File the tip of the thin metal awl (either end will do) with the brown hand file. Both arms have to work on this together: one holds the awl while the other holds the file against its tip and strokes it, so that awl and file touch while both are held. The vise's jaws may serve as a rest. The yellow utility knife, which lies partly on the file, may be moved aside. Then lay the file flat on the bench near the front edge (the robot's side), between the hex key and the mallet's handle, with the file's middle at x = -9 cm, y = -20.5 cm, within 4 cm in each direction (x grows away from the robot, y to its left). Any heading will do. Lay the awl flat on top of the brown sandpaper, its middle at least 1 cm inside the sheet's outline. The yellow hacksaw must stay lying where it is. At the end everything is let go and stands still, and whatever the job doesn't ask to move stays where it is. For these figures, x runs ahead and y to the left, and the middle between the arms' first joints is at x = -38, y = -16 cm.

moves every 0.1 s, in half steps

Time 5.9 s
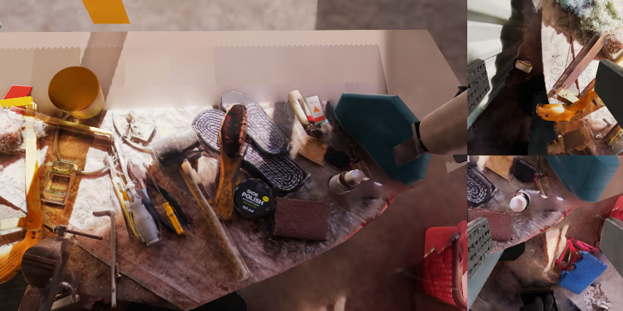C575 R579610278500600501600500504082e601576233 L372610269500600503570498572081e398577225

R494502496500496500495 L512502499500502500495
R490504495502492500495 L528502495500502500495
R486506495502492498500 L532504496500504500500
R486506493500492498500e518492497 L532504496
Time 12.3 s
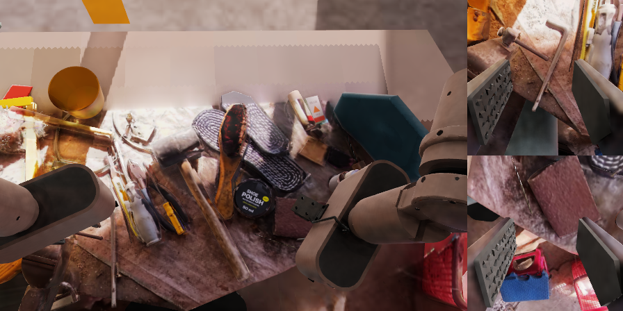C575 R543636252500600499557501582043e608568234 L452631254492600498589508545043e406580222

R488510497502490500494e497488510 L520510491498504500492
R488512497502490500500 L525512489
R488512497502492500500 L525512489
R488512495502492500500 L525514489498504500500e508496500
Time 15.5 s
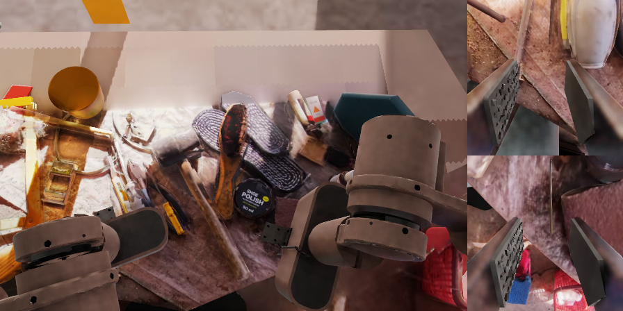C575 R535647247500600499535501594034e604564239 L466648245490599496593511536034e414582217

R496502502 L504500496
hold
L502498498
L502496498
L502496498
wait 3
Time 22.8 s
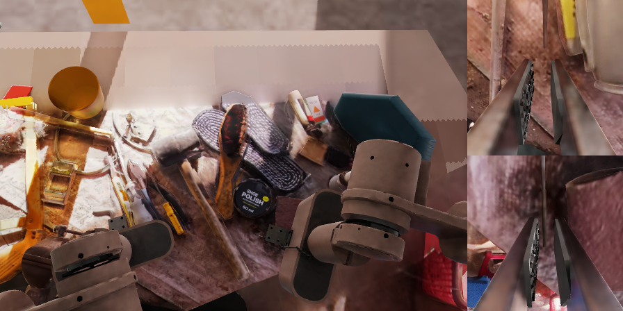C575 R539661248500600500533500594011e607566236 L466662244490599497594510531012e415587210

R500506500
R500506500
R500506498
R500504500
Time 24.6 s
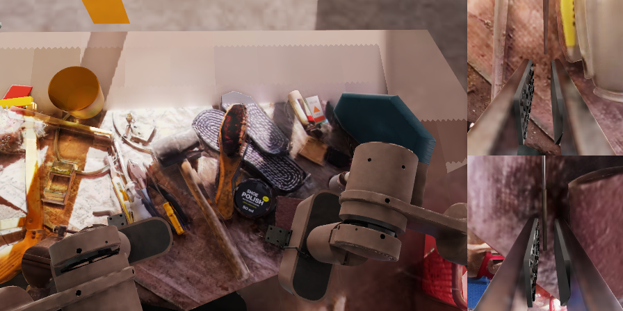C575 R539663247500600500532500595010e607567236 L465662245490599497594510531012e415587211

L496500508
L495500510
L495500510
R500500500500500500490 L496500508
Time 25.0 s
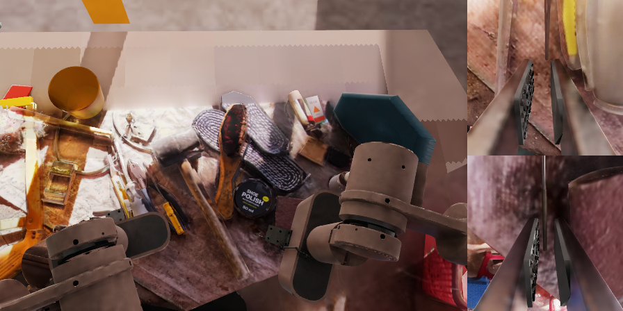C575 R539663247500600500532500595007e607567236 L464662246490599497594510531012e414586212

R500500500500500500490 L496500508500502500500
L496500508e504504492
L496500506e507504490
L496500504500502500500
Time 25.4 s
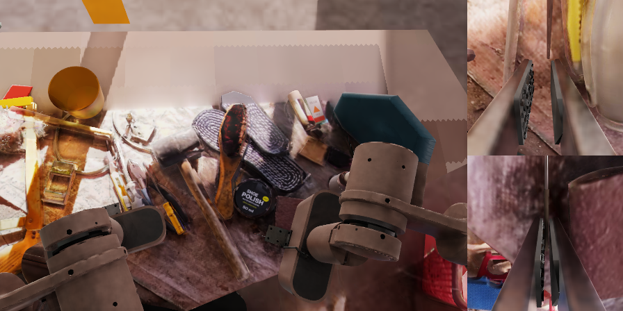C575 R539663247500600500532500595003e607567236 L463662249490599497595510530012e414587211

L498500502
L498500504
L498500504
L498500504
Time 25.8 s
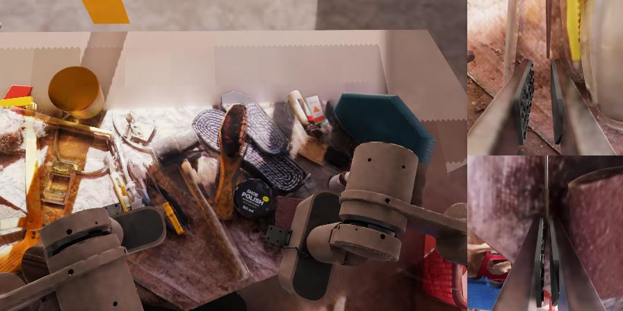C575 R539663247500600500532500595003e607567236 L463662249490599497595510529012e414587212

L498500504
L498500506500502500500
L498502506
L498500504
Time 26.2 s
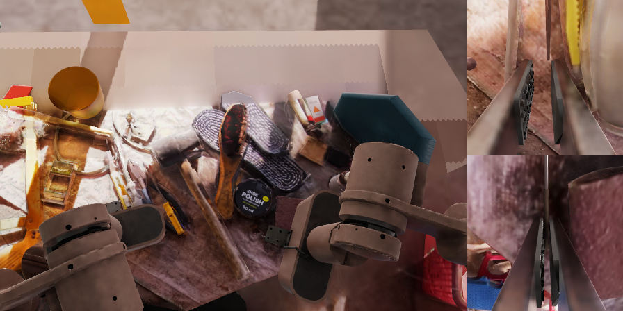C575 R539663247500600500532500595003e607567236 L462662250490599497595511528012e414586212

L498500504500502500500
L498500504
hold
L500502502500500500488
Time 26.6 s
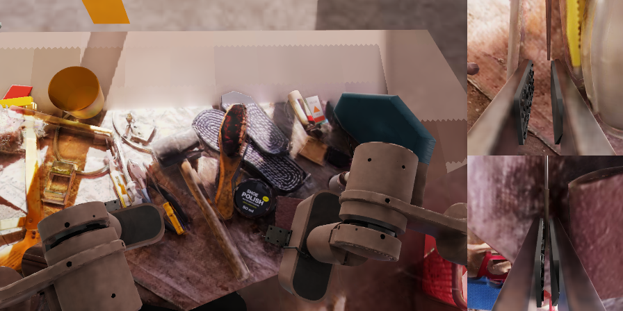C575 R539663247500600500532500595003e607567236 L462662250490599497596511527006e414586212

L500502502500500500488
Le506504492
Le506504492
hold
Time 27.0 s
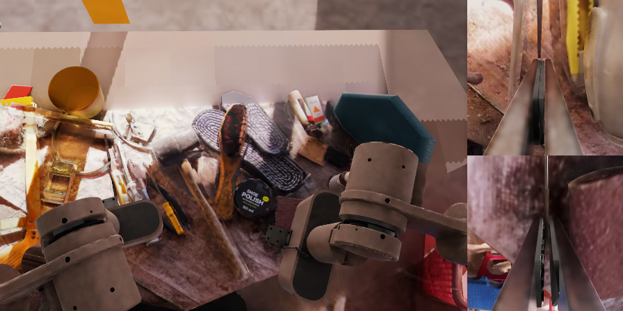C575 R539663247500600500532500595003e607567236 L461662251490599498595510528000e414586212

hold
hold
hold
L500500498
L500500496
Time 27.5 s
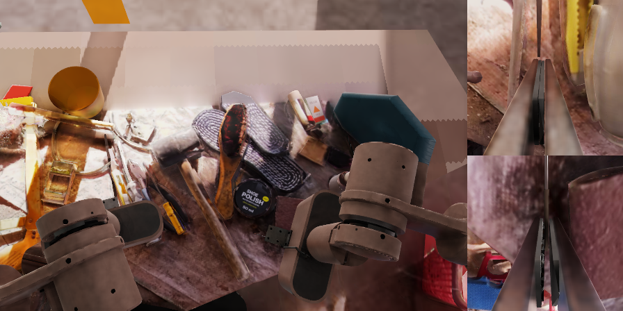C575 R539663247500600500532500595003e607567236 L461662251490599498595511528000e414586212

L500500494
L498500494
L498500496500502500514
L500500498500502500512
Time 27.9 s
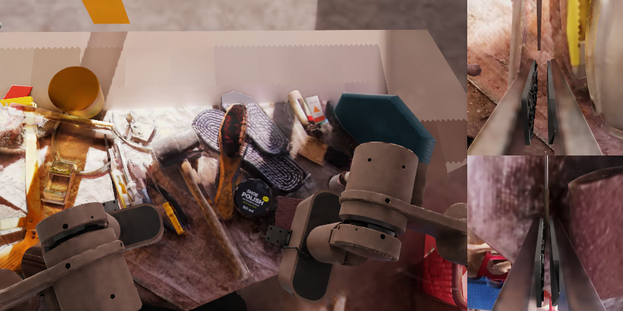C575 R539663247500600500532500595003e607567236 L462662250490599498596511527009e414587211

L500500500500500500505
hold
hold
hold
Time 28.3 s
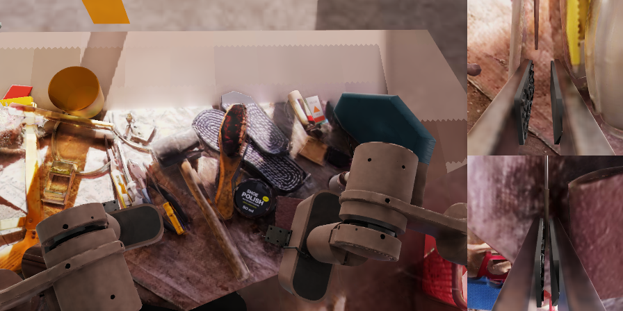C575 R539663247500600500532500595003e607567236 L462662250490599498596511527011e414587211

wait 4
L498498502
L496498502
L494498502
L494500502500502500500
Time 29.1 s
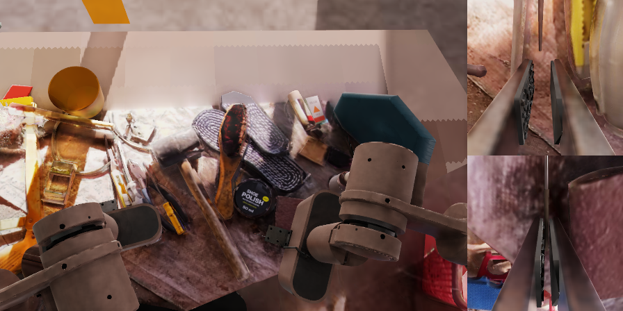C575 R539663247500600500532500595003e607567236 L461662250490599498596511527011e413587211

L496500502
L498498504
L500500504
L498500504
L498500506
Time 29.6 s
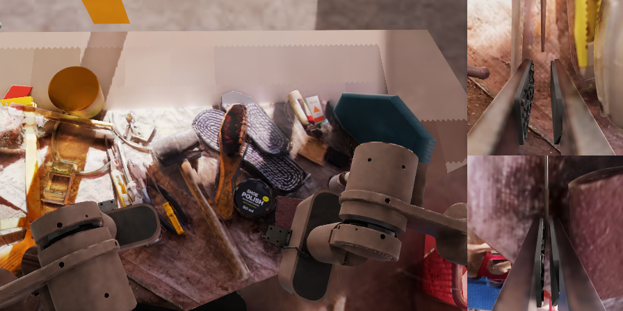C575 R539663247500600500532500595003e607567236 L460662250490599497596511526011e413587212

L500500506
L500500506
L500498506
L498498506
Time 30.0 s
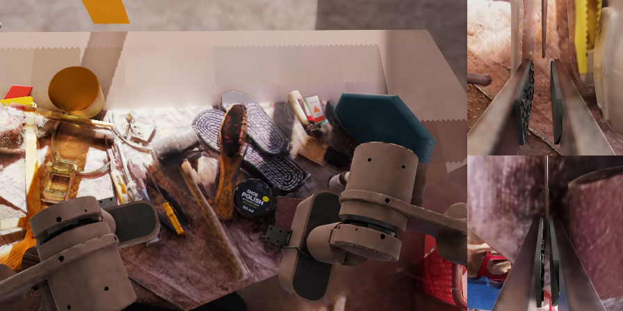C575 R539663247500600500532500595003e607567236 L460662251490599497596511526011e413587212

L500500504
hold
hold
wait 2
L500498506
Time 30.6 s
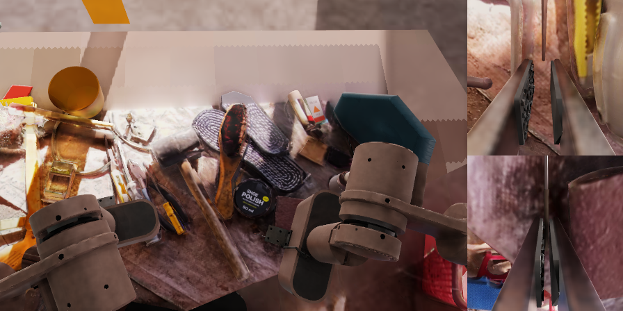C575 R539663247500600500532500595003e607567236 L460662252490599497596511526011e413586212

L499500510
L500500508
L498500508
L500500508
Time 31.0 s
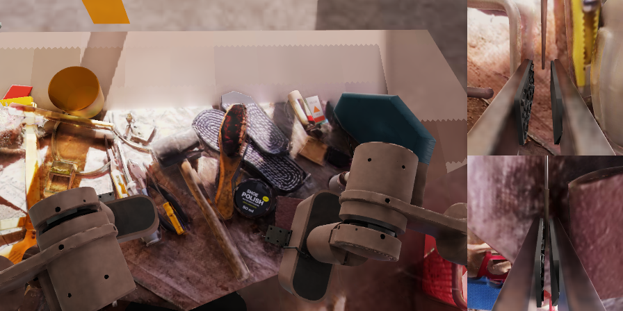C575 R539663247500600500532500595003e607567236 L460662253490599497596511526011e413586213

L500500508
L500500506
L500500506
L498500506
